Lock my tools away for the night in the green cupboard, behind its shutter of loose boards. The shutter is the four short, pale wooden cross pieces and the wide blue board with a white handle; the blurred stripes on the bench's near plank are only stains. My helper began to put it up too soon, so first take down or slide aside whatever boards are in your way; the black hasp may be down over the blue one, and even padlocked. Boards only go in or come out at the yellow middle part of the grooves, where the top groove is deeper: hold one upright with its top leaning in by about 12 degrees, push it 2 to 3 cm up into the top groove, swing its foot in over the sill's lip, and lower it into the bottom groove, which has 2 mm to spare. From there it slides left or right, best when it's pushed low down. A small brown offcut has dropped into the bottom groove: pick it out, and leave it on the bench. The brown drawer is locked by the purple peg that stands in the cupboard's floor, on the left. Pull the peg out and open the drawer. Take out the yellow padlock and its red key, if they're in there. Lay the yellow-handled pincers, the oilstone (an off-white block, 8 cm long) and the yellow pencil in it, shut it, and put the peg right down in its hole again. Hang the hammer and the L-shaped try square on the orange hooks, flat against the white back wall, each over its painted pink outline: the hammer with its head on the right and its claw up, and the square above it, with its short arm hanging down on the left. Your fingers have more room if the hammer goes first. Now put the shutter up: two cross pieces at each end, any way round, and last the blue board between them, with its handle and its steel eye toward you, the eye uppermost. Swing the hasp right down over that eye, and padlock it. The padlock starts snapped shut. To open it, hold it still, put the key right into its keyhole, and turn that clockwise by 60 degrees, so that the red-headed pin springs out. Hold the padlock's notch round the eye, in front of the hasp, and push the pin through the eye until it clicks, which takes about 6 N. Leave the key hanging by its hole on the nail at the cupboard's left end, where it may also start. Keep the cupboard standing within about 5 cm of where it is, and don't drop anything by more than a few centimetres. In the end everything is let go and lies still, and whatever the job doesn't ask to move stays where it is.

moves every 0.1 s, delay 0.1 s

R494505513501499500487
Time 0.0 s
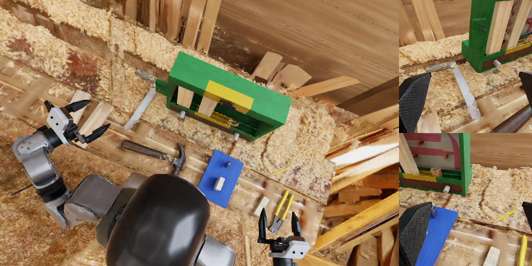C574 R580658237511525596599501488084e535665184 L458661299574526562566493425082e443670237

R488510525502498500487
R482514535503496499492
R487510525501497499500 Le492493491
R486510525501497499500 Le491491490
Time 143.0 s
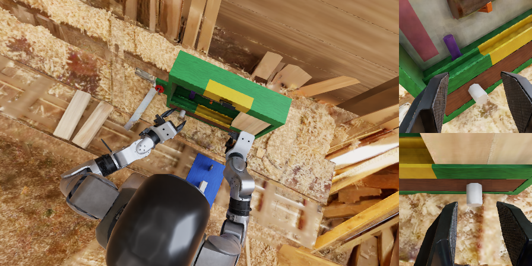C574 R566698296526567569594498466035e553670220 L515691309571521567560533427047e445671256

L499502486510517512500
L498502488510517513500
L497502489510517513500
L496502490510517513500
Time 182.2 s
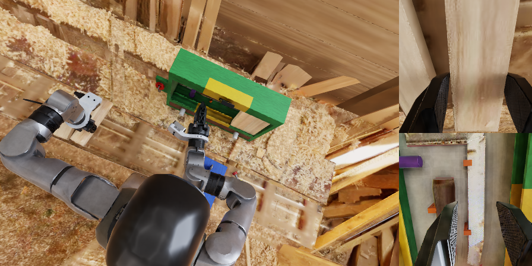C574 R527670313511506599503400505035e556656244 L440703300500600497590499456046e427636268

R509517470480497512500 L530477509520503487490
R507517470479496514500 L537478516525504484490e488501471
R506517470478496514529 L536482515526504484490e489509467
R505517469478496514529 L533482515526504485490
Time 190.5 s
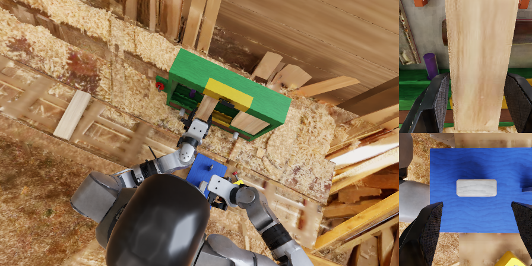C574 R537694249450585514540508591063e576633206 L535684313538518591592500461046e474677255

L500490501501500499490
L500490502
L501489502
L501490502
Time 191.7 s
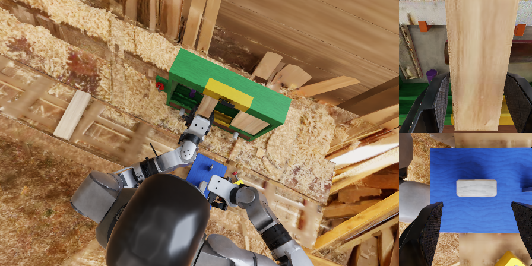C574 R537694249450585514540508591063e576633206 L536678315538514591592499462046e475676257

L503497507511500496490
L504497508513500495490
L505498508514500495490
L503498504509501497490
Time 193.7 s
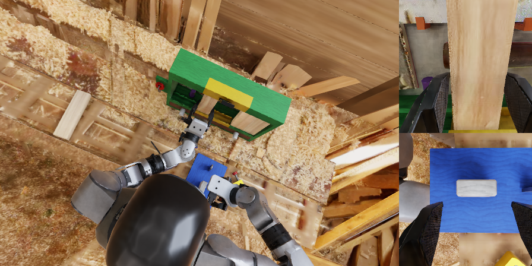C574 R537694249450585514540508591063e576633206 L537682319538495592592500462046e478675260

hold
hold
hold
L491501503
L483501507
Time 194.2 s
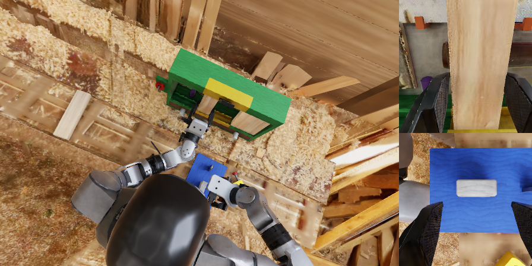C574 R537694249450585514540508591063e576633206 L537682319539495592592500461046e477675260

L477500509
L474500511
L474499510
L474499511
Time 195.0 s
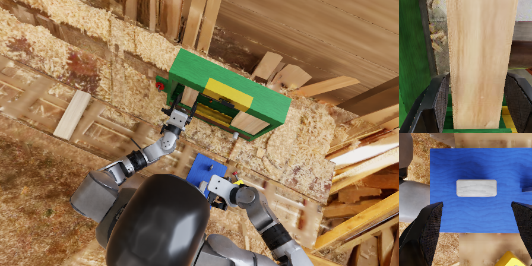C574 R537694249450585514540508591063e576633206 L521682325539496592592500461046e466676260

L496500502500499500514
L497500501500499500513
L497500501500499500511
L497501501
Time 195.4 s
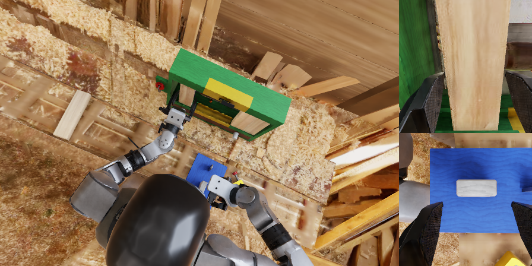C574 R537694249450585514540508591063e576633206 L521682325539495592592499461056e465676260

L498501501
L498502500
L499501500
L494501486
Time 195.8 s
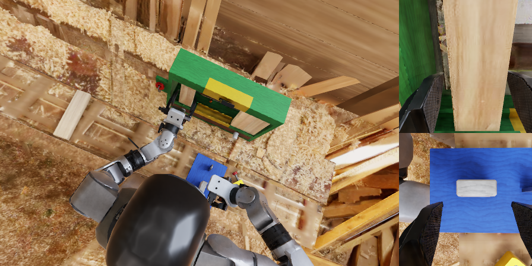C574 R537694249450585514540508591063e576633206 L520682325538495592592499462057e463676259

L489500473
L483501467498500502500
L481501470495501503500e476499470
L474505484489501507500e473496477
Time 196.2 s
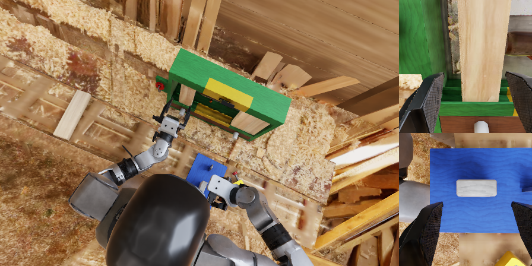C574 R537694249450585514540508591063e576633206 L514684316537501593593499463057e457676253

L469509497485500509500
L467511505482500510506
L465516505479500510506
L464517504478500511500
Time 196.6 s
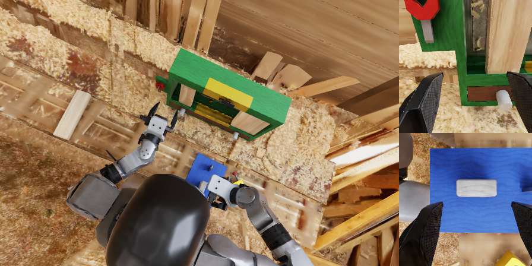C574 R537694249450585514540508591063e576633206 L502687316536522591593504463062e448673249

L463518503478499511500
L462517502478499510500
L460517501478499510500
L457515500478498509500
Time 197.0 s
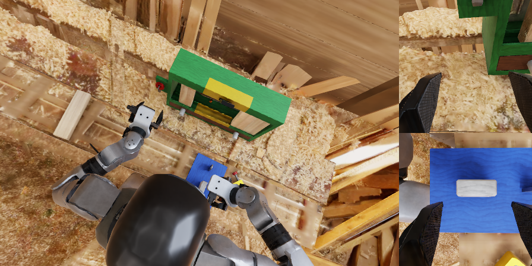C574 R537694249450585514540508591063e576633206 L490692317530549582592506462062e441669251

L456514498478498509500e486487507
L469509498485498506500e492492503
L468507498485498505500
L462508497484498506500
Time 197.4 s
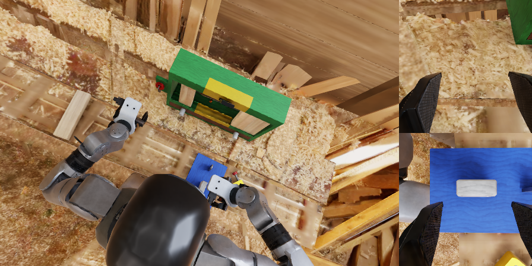C574 R537694249450585514540508591063e576633206 L479695316526566570592506461062e436665254

L465507498485498506500
L464507496485497505500
L461506495483497505500
L464503497486497504500
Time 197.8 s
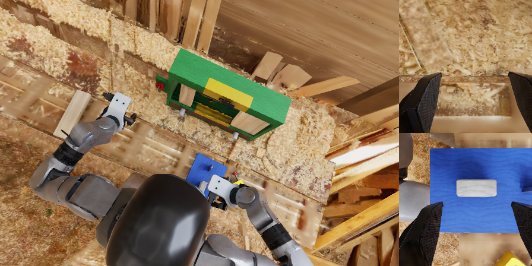C574 R537694249450585514540508591063e576633206 L467697315519580557592506461062e432660256

L462503495485496504500
L460503493484496504500
L460501495485496504500
L460501494485495503500
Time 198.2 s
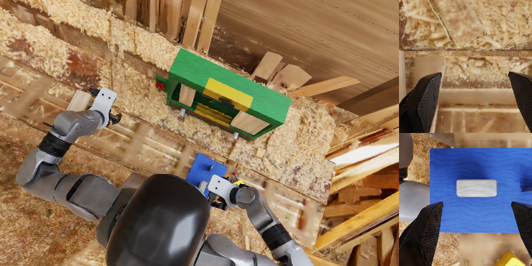C574 R537694249450585514540508591063e576633206 L455698313513590542592504462062e428652259

L458501493485495504500
L459500494486495504500
L457499494486495504500
L457500493485495504500
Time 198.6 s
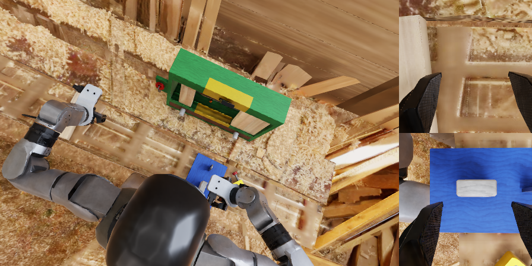C574 R537694249450585514540508591063e576633206 L444699311509596526593501464062e426644263

L457500493486495505500
L471500497491496504500
L475500498493497503500
L477498499494497503500
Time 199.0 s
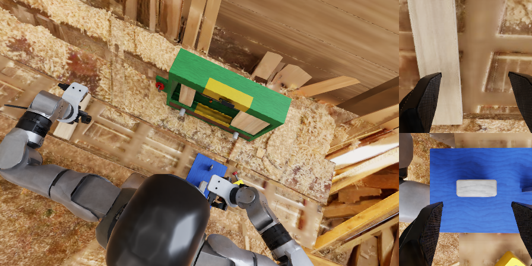C574 R537694249450585514540508591063e576633206 L435699308506599512594499466062e426638266

L474497499495497504500
L478498499495496503500
L481497500496497503500
L483497501497497503500
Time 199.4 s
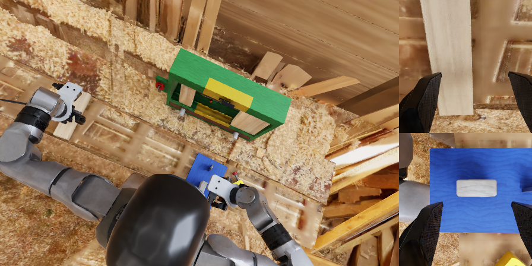C574 R537694249450585514540508591063e576633206 L429699308504600505594498467062e427636268

L483497500498498503500
L485496501499498503500
L485495502499498503500
L487495503499497503500
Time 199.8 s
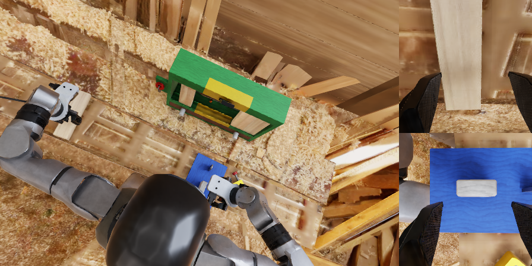C574 R537694249450585514540508591063e576633206 L427700307503600501594498467062e427635270

L486495502499497503500
L486496501500497503500
L488495502500498503500
L491495504501498502500
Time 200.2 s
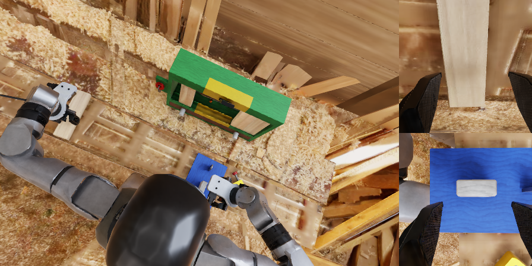C574 R537694249450585514540508591063e576633206 L425700307503600499595497468062e428635271

L491495503501498503500
L491495503501498503500
L492495503502498502500
L494495503
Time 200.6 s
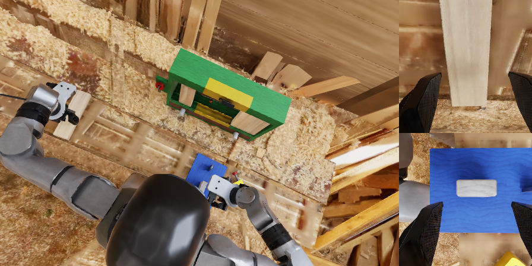C574 R537694249450585514540508591063e576633206 L424700307502600499595498468062e428635271

L497497503
L500498503
hold
hold
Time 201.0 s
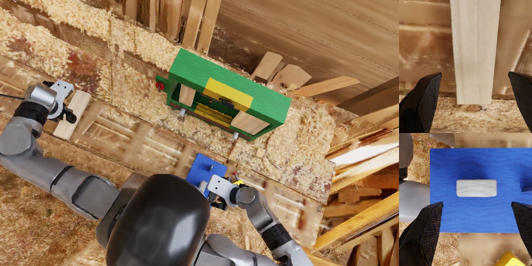C574 R537694249450585514540508591063e576633206 L423699307500600500595500469062e428635271

hold
hold
hold
L500508500499500500500
L500515500498499499500
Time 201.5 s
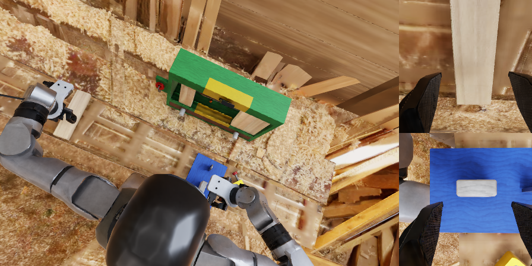C574 R537694249450585514540508591063e576633206 L424699308501600501595499470062e428636271

L499522499497499499500
L496524495496498500500
L496520496497499501500
L496516496
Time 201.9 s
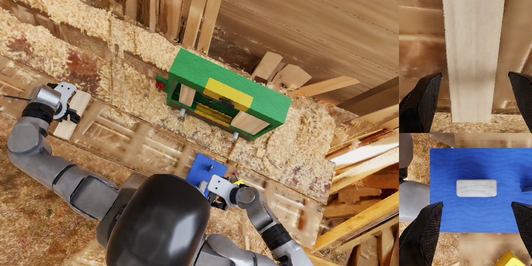C574 R537694249450585514540508591063e576633206 L424706308503600499596497472062e430640273

L497510497
L498505498
L500502499499501500460
L501502499499501500460
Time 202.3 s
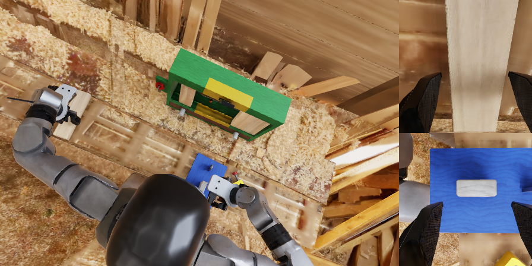C574 R537694249450585514540508591063e576633206 L423708308503600499596497472050e431642273

L501502499499501500460
L501502499499501500460
L501501499499501500460
L501501499500500500460
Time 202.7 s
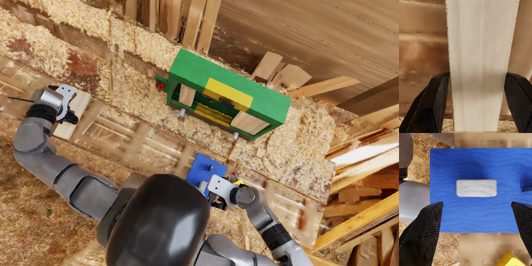C574 R537694249450585514540508591063e576633206 L423708308502600498596497471047e431642273

L501501499
L501501499
L502488502
L503474505
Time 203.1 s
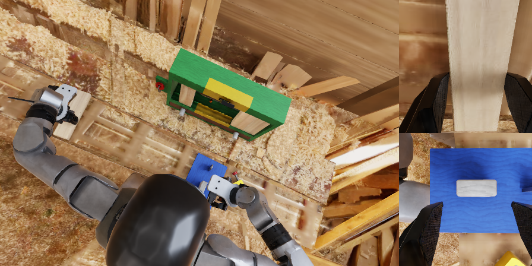C574 R537694249450585514540508591063e576633206 L423708308502600498596498471047e430641273

L516468503505501498490
L526469501512502498490
L543479498518504494490
L553481504524504492490
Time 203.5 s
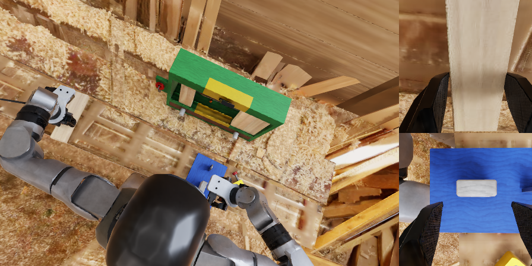C574 R537694249450585514540508591063e576633206 L427701303500600503596501471047e426638266

L544484509522504493490
L538483506521503495490
L536486501521503497490
L533490495517502496490
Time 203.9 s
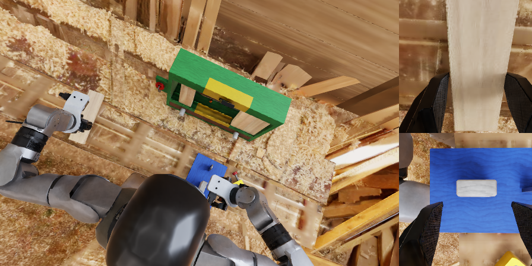C574 R537694249450585514540508591063e576633206 L441699301509597524595499470047e424644255

L533488498517503498490
L535489499518503498490
L536491496516503496490
L537491497516503496490
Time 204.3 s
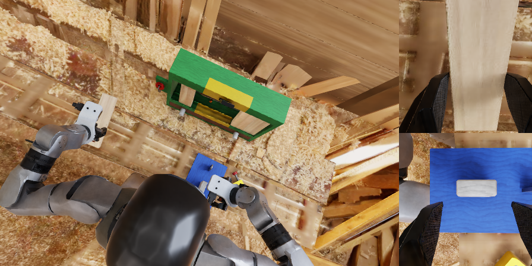C574 R537694249450585514540508591063e576633206 L453697299514590542595500468047e426652246

L539491498516502497490
L541492499516502496490
L543491500515502496490
L543490501515502496490
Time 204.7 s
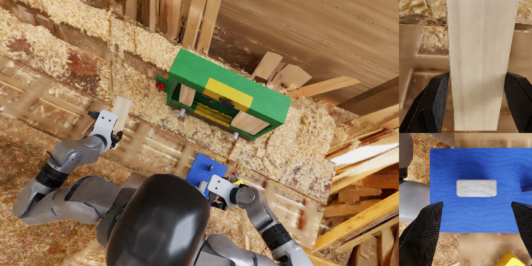C574 R537694249450585514540508591063e576633206 L465696298518581556594502467047e430659241

L546490500515502495490
L530492499510502497490
L531492500510502497490e508508502
L535491502511502496490e511510505
